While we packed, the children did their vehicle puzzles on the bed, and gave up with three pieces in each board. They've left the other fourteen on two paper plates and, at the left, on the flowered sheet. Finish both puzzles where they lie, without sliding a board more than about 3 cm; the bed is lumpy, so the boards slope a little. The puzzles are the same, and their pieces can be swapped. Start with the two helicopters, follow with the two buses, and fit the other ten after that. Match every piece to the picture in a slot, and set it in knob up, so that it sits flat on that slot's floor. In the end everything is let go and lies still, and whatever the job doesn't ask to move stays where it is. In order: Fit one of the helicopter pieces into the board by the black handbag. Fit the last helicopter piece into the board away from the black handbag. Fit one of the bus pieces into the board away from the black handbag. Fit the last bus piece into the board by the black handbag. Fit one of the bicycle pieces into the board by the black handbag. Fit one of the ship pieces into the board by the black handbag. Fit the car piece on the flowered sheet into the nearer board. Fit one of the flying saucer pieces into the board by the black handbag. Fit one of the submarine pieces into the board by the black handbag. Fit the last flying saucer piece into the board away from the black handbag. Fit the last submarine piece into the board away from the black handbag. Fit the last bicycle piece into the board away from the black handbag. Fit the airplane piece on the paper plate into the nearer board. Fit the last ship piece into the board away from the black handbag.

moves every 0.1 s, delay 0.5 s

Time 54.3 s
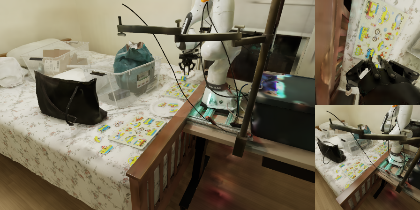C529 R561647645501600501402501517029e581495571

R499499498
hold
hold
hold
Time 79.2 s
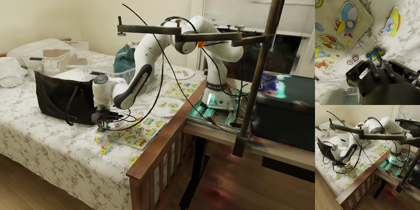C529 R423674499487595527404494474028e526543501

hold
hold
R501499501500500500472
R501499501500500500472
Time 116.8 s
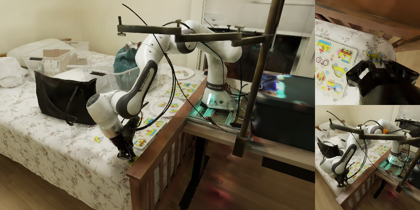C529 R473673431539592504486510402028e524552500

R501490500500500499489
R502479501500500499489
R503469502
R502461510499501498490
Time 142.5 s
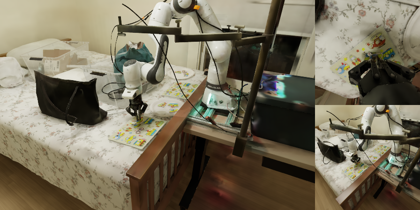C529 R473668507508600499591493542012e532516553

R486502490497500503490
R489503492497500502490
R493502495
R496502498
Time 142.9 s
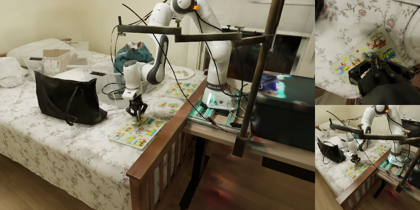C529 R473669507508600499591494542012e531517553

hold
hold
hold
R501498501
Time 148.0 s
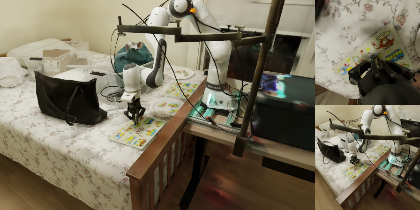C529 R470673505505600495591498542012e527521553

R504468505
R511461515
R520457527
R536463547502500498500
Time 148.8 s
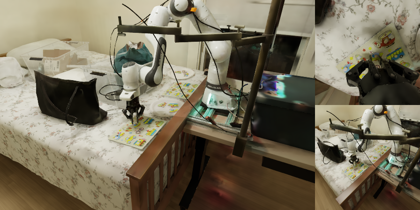C529 R468669504504600493591499542028e529519555

R572487582502501500500
R571488581
R569490579503501500500
R561492570503501500500
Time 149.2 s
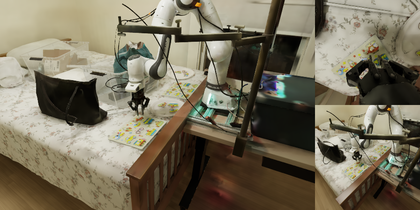C529 R477664520505600495591497541028e538511560

R554494560503500500500
R541495543
R532496530
R522495516
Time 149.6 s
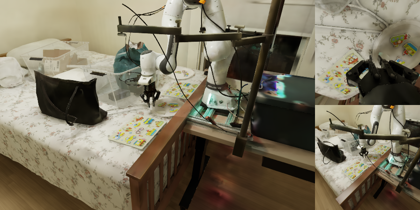C529 R494664544506600495592496539028e550505566

R516495508
R513494505
R512493504
R511493504
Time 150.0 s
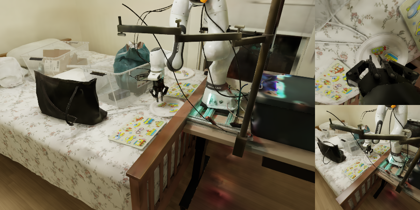C529 R506665561507600496593495537028e557501569

R511493504
R510493504
R508495504
R504496502
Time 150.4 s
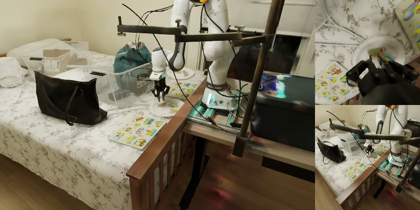C529 R508665563507600496593495537028e558501570

R501498500
hold
R498501498
R498502498
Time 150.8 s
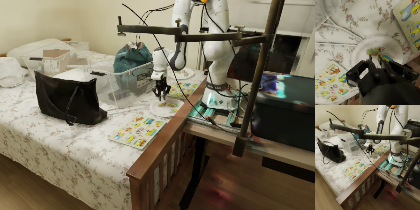C529 R510664564507600497592495538028e560500569

R499502499
R499502499
R499502499
R499502499
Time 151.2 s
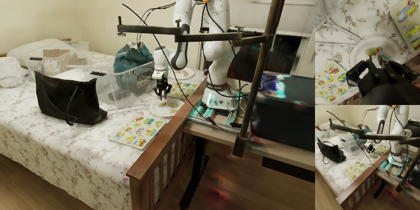C529 R511663564506600498592495539028e561499567

R499502499
R499502499
R499502499
R498502499
R498501500
R497500500
R498500501
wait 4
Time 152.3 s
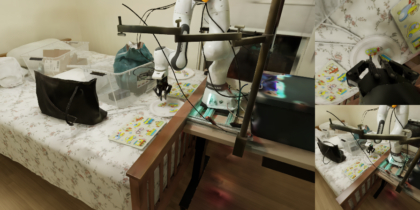C529 R511663564507600498592495538028e561499568

R500504500
R500508500
R500514500
R500518500
R499520498
R499520497
R498517498
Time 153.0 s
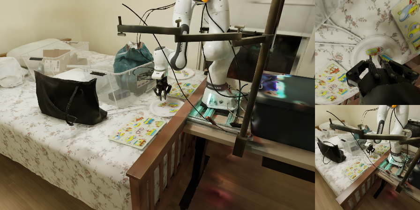C529 R511664564507600497592495538028e560500568

R497515499
R497511499
R497508499
R498505499
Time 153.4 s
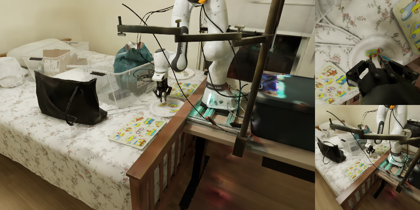C529 R512668565507600497592495538028e557502571

R498502500
R498501500
hold
hold
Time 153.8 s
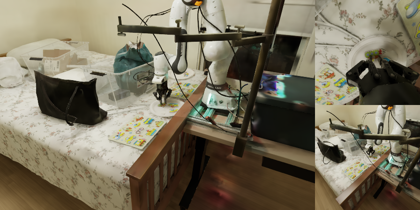C529 R512672564507600496592495538028e553505573

hold
hold
hold
hold
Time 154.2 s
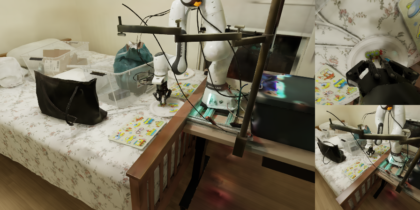C529 R511673564507600496592495538028e552506573

hold
hold
R500499500501500500472
R500499500501500500472
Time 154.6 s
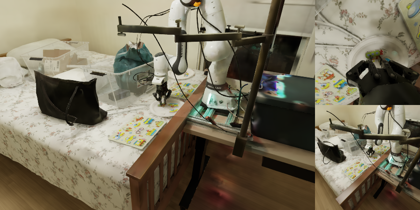C529 R511673564507600497592495538028e551506573

R500499500501500499474
R500499500500500500484
R500494501500500500488
R501490501500500499488
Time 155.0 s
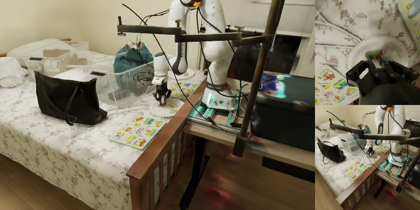C529 R511673564507600498592495538027e551506572

R501479500500501499488
R502469502
R507464501501504499490
R511462500502507499490
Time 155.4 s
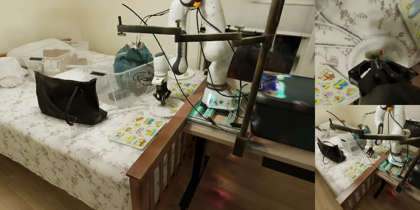C529 R511673564507600498592495538012e551506572

R515470493503516498490
R516478487503523497490
R514487478503534497490
R512493472503542497490
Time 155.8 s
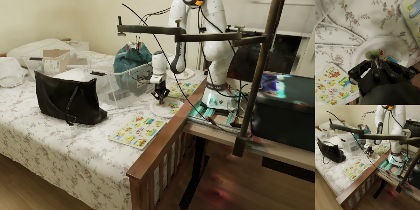C529 R507669562505600496593496536012e554504571

R508495467503548498490
R505496464503550499490
R503496464503552500490
R503496465504553500490
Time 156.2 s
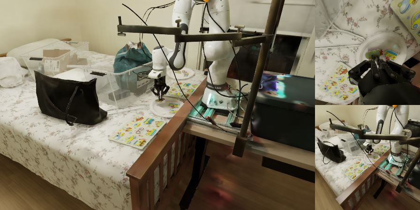C529 R507661559504600496598497519012e560499565

R502496466504553499490
R502495466504553499490
R501495467503553499490
R500495467503554499490
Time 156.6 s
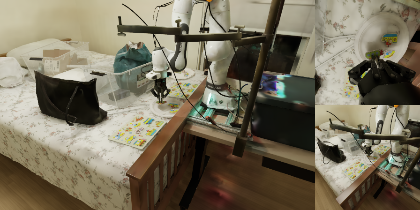C529 R507661548504600496596495472012e559498559

R499496468503554499490
R498496467503554498490
R496496467502554498490
R496497466502554497490
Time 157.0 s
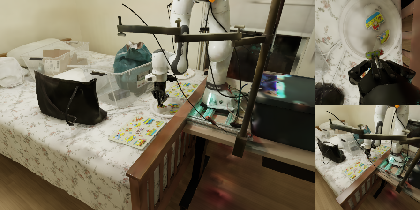C529 R506661536503600497568496427012e556497551

R497498467501553497490
R498500467501552496490
R499505471501548495490
R500509474500543495490
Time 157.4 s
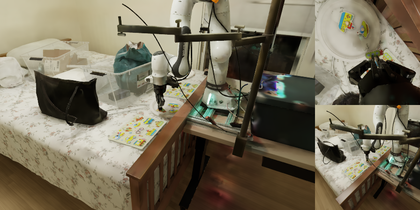C529 R505661525502600498520497402012e555497544

R501515481500534494490
R502518487500526495490
R502520494500517496490
R502521497500510496490
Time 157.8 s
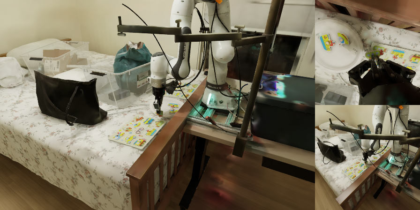C529 R503659513500600497467497406012e555498538

R502518500500506497490
R502515501500504497490
R502511501500502498490
R502507501
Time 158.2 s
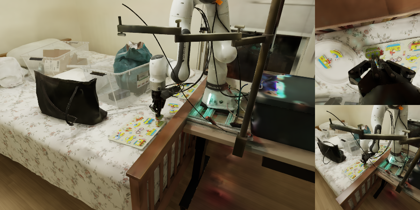C529 R502662506502600496438498422012e552499533

R503505500
R503504501
R503503501
R503503501
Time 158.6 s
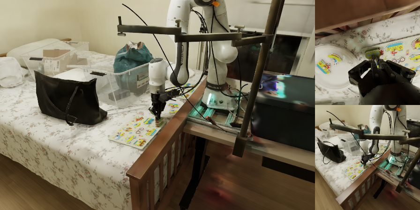C529 R502666506503600496434499425012e548502532

R503503501
R502503501
R502502501
hold
hold
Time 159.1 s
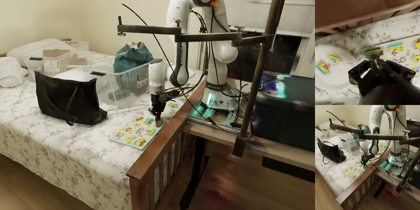C529 R502666506503600496434499425012e547502532

hold
hold
hold
hold
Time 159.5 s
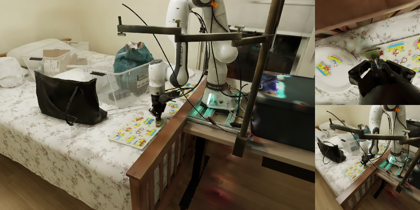C529 R503667506504600496432500426012e547503532

hold
R500502500
R500505500
R499508500
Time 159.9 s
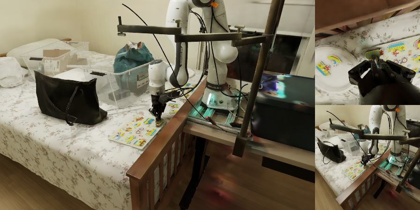C529 R503667506504600496433500426012e547503532

R499510500
R499509499
R498508499
R498506498
R497504498
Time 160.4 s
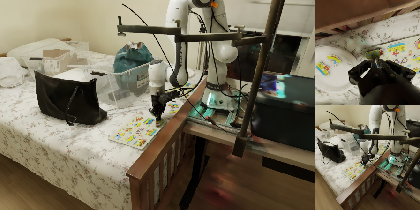C529 R503668506504600496433500426012e546503531

R497502498
R497501499
R498502499
R498503499
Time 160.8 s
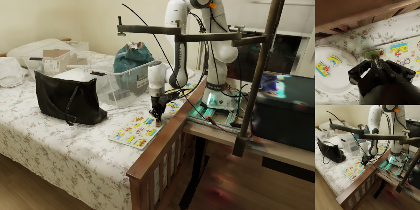C529 R503670507505600497433501426012e545504531

R499504499
R500503499
R500502499
hold
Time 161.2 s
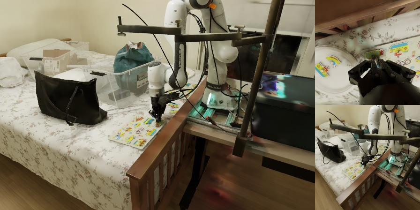C529 R503670506506600497433501426012e544505531

hold
hold
R500501500
R500502500
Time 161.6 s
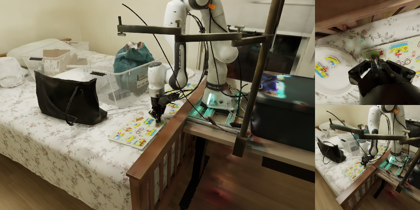C529 R503671506505600496433500426012e543505530

R500502500
hold
hold
hold
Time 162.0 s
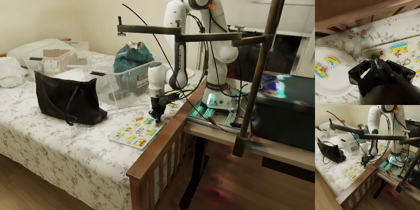C529 R503671506504600496433500426012e543506530

hold
R500500500500500501516
R500499500500500501516
R501496500500501500516
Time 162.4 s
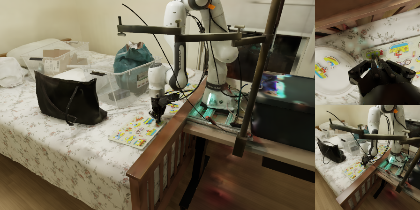C529 R503672506504600496433500426012e543506530

R502492500500501500509
R503483501500500500500
R503474502500499500500
R508468507500493499500
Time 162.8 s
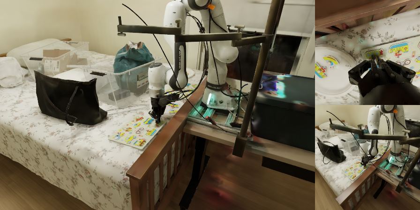C529 R502672506504600496433499425016e543506530

R514464514500488497500
R522469527500479496500
R527476537500471495500
R533484545500464493500
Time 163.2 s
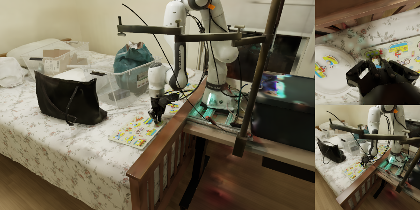C529 R502671506503600496434499425028e543505530

R536489548500459492500
R537491548501456492500
R538491548501454492500
R538491548502453492500
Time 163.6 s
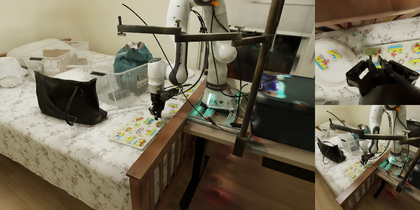C529 R503664507505600495444499417028e549501534

R537490548503453493500
R536491548504454493500
R535492548505456494500
R531493544505461495500
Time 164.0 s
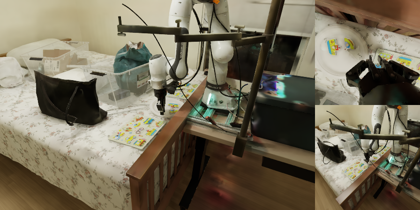C529 R511663520513599499482501402028e553498540

R528494539505466495500
R522495530504475496500
R516495523503482497500
R511495516502489499500
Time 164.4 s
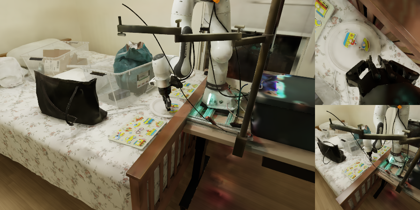C529 R520663532518598508529503404028e556497543

R507494512502494499500
R506494509501497499500
R505494508
R505494508
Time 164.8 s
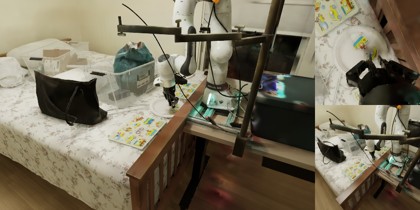C529 R526664541518597517558504419028e558496545

R505494508
R505494507
R504494505
R502496502
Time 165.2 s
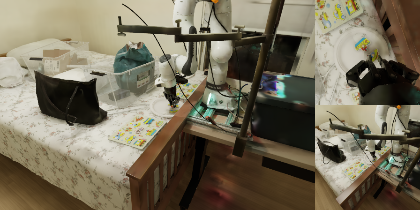C529 R527664543517597519563504423028e558496545

R501498499
R500499497
R500501497
R500501498
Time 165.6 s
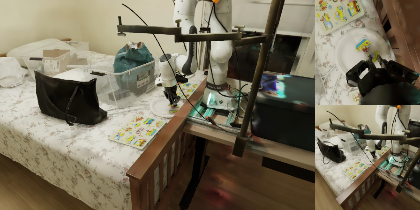C529 R528663545518596520564504423028e559495546

hold
hold
hold
hold
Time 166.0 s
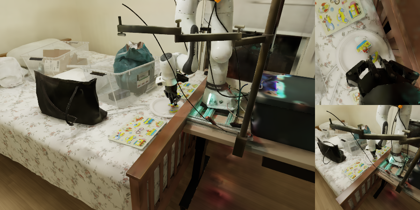C529 R529662545517596520564504424028e562495545

hold
hold
hold
hold
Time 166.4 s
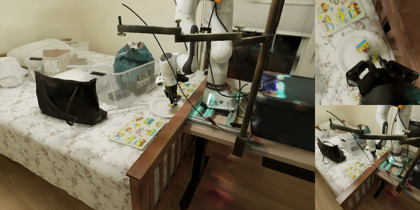C529 R529662545518596520564504423028e561495545

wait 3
R500506500
R500510500
R499515500501499501500
R497519500
R496521498
R495522495
R494520494
R494518494
R494514495
R494511495
